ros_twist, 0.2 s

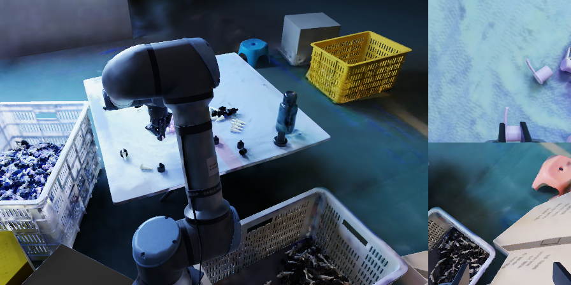R 374 -363 420, 48 1 -88, 1 -100 0, 88. L 507 642 56, 0 0 -100, 99 -13 0, 18. Camera -369 -29 901, 70 34 -63, 44 -90 0

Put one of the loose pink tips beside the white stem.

right_twist: {linear: {x: 0.000, y: 0.000, z: 0.000}, angular: {x: 0.00, y: 0.00, z: 0.00}}
right_gripper: {position: 0.088}
left_twist: {linear: {x: -0.181, y: -0.084, z: -0.082}, angular: {x: 0.00, y: 0.00, z: -0.65}}
left_gripper: {position: 0.000}
